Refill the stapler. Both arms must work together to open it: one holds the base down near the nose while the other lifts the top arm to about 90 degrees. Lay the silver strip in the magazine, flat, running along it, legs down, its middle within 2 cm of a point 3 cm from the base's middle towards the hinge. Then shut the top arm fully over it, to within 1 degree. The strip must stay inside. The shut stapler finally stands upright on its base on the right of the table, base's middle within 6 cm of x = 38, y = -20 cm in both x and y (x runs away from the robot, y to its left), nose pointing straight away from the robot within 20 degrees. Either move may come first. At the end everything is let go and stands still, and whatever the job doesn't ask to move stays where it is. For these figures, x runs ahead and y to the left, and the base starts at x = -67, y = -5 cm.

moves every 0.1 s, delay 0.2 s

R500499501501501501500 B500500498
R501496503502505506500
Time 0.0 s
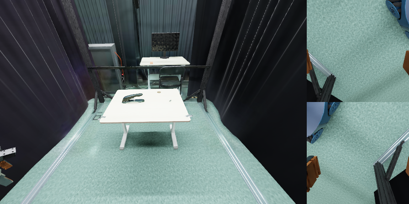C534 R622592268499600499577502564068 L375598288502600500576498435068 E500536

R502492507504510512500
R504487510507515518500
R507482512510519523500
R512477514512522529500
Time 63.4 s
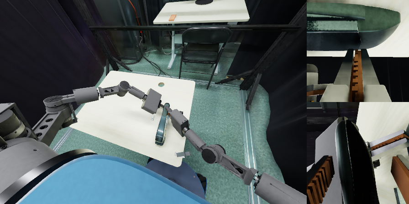C556 R500636326450520584512598484045 L501648332575562477530500595000 E527560

R500500500500500500493 L500502500
R500500500500500500490 L500502500
R500500500500500500492 L500502500
L500503500
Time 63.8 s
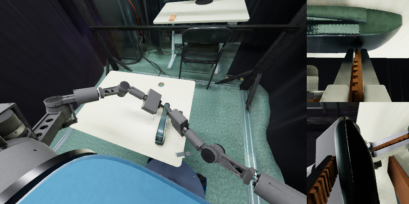C556 R500636326450520584512598484037 L501648331575562477530500595000 E527560

L500503500
hold
hold
hold
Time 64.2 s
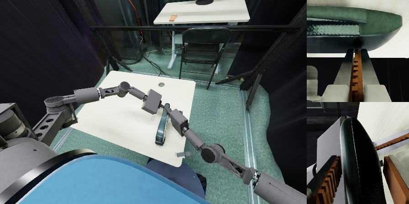C556 R500635326450520584512598484033 L502648331575561477530500595000 E527560

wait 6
R500495499504499499500 L500501500
R500489497508499498500
R500492498506499498500
R499492497506499499500
R498488496509498498500
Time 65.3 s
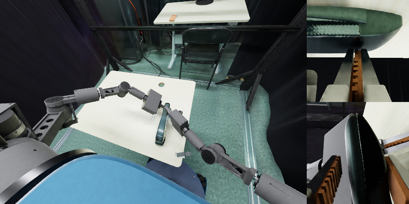C556 R499633326449515585514599491032 L502648332575561477530500595000 E527560

R498487495509498498500
R499488495508498498500
R499488495508498498500
R498488494509497497500
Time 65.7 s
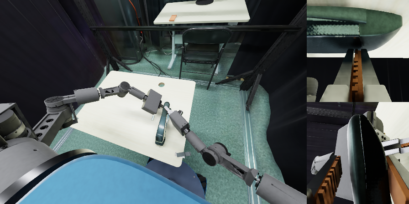C556 R499628324447506585516599503032 L502648332575561477530500595000 E527560

R498488494510497497500
R498489495509498498500
R498489494508498498500
R498488492508498497500
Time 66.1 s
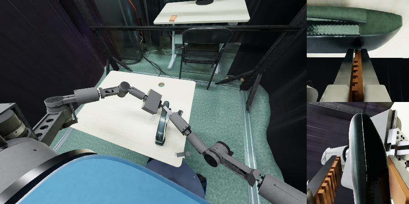C556 R498624322444497583520597517032 L502648332575561477530500595000 E527560

R498488492509498497500
R498490493508498498500
R497491493508498498500
R497490491509497497500
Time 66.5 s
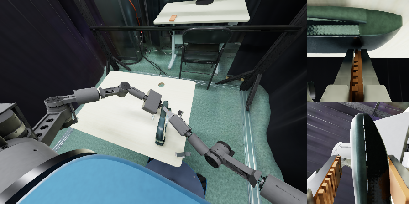C556 R498619319442490581523593528032 L502648332575561477530500595000 E527560

R497489491509497497500
R498491492508498498500
R497491491508498498500
R496491490509498497500
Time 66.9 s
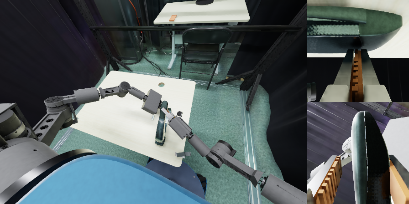C556 R496614315438481576525587542032 L502648332575561477530500595000 E527560

R497491490509498496500
R497492491507498497500
R497493490507497497500
R497492489509497497500
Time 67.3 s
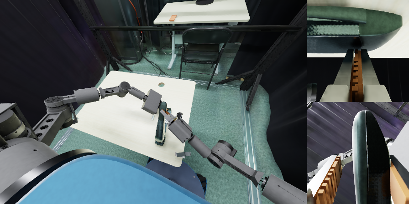C556 R495610311434475571527580553032 L502648332575561477530500595000 E527560

R496492489509498497500
R497493490508498497500
R497493489508498497500
R496494488508498496500
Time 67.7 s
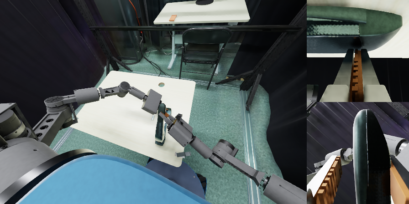C556 R493607307431470565529572564032 L502648332575561477530500595000 E527560

R496494488508497496500
R497495490507498497500
R497495489508498497500
R496495487509498496500
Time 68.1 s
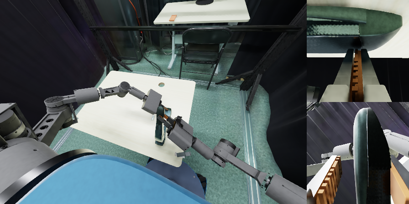C556 R492604302427466559530562573032 L502648332575561477530500595000 E527560

R495495487509498496500
R496495489507498497500
R497496489507498496500
R496497487508498496500
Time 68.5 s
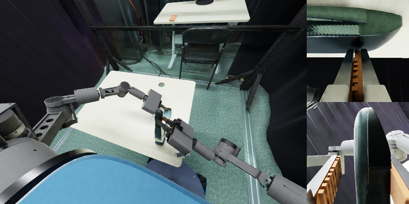C556 R490602297423463552531550581032 L502648332575561477530500595000 E527560

R496497486509498496500
R496497488507498496500
R496498488507498496500
R496499487508498496500
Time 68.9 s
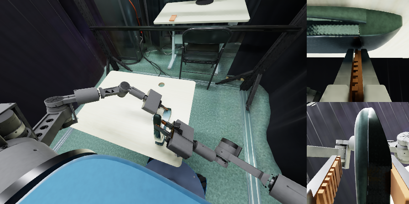C556 R489601293420462546531540586032 L502648332575561477530500595000 E527560

R496499486509498495500
R496499488507498496500
R496500488507498496500
R496500487508498496500
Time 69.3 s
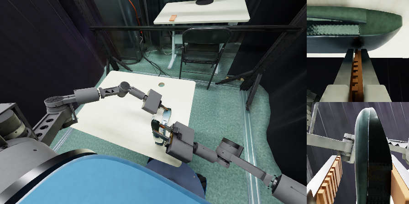C556 R486600287415463538530526592032 L502648332575561477530500595000 E527560

R496501486508498495500
R496501488507499496500
R496501489507499496500
R496502487508498495500
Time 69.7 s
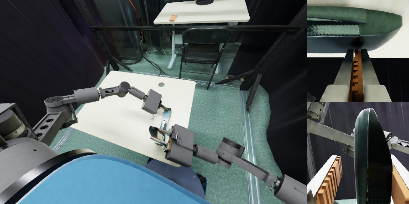C556 R485600282412464532529515595032 L502648332575561477530500595000 E527560

R496502486508498495500
R497502489507499496500
R496503488507499496500
R496504487508499495500
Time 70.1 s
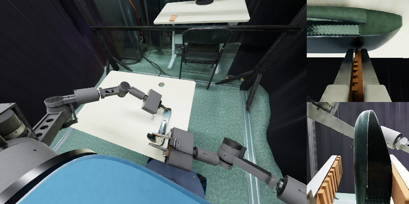C556 R483600276409467525527500596032 L502648332575561477530500595000 E527560

R496504487508499495500
R496504489507499496500
R498502494503499498500
hold
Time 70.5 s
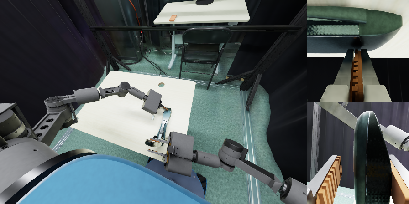C556 R481602271407470521525489596032 L502648332575561477530500595000 E527560

L499497501
L498493501
L497492501
L499496500
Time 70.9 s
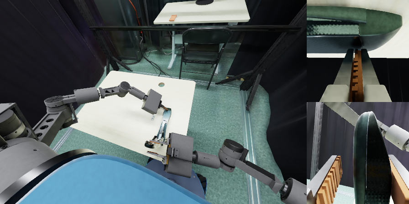C556 R480602269406471519524485596032 L502648332575562477530500595000 E527560

L498497501500500500536
L497495501500500500536
L497495501500500500516
L497496501
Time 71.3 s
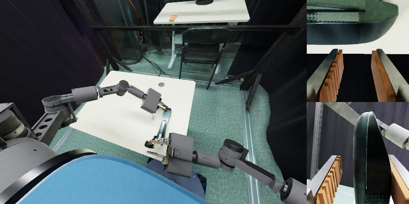C556 R480602269406471519524485596032 L501646332575562477530499595029 E527560

L497496501
L498496501
L498497501
L498497501
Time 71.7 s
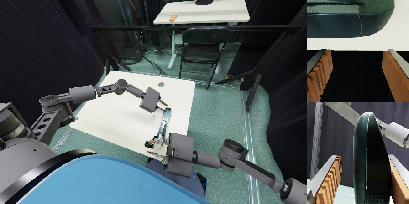C556 R480602269406471519524485596032 L500643332575562477530499595037 E527560

L498497500
L499498500
L499499501
L499499501
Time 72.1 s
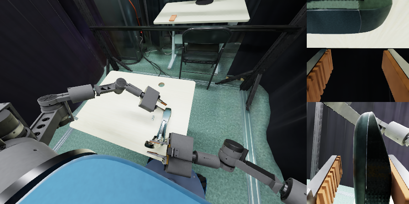C556 R480602269406471519524485596032 L499642332575562477530499595037 E527560

L499498500
L499498500
L498499501
L499499501
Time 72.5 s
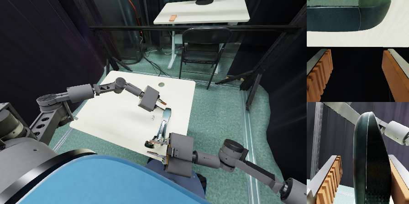C556 R480602269406471519524485596032 L498641333575562477530499595037 E527560

L499499500
L499498500
L499498501
L499499500
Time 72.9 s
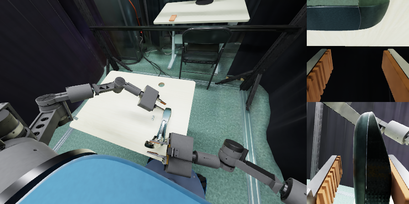C556 R480602269406471519524485596032 L498640333575562477530499595037 E527560

L499499500
hold
hold
hold
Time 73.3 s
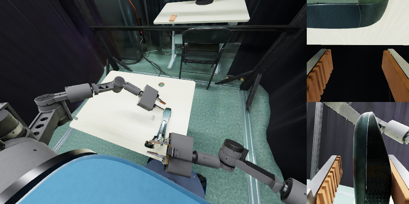C556 R480602269406471519524485596032 L497639333575562477530499595037 E527560

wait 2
L501499491502505500500
L503495471509519502500
L500494454517533505500
L491497451522541507500
L482501461524542508500
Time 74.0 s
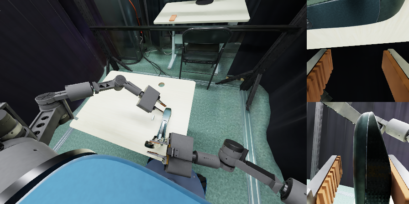C556 R480602269406471519524485596032 L497638325568566469548492587037 E527560

L480502478522534508500
L485502492514521506500
L494501498506508502500
hold
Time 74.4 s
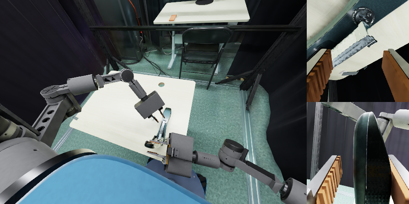C556 R480602269406471519524485596032 L491638311540584463587478545037 E527560

hold
hold
hold
L498503499502503501500
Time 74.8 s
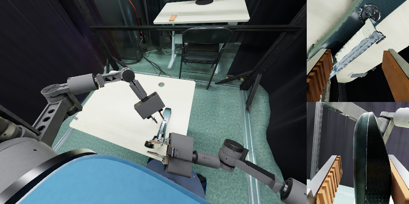C556 R480602269406471519524485596032 L490638310538585464589478540037 E527560

L492508499507510503500
L486514501513519506500
L481517506518525509500
L479516513521527510500
L481512520521527510500
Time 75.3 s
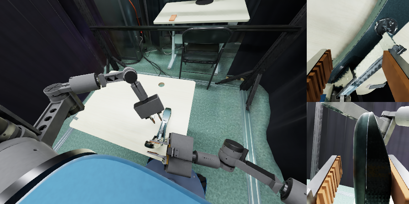C556 R480602269406471519524485596032 L485643311525592470596480519037 E527560

L485506523520524509500
L490502521516518508500
L495500513510511505500
L499500505504504502500
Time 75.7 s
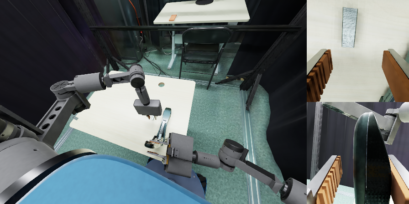C556 R480602269406471519524485596032 L478647318506599491598493481037 E527560

hold
hold
hold
hold
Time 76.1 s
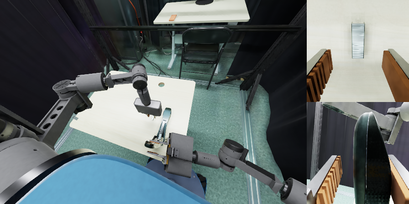C556 R480602269406471519524485596032 L476647321500600500596500471037 E527560

L500506501
L501512503
L501512502499500499500
L501512501499500499494
L500513500499500500494
L500509499500500501495
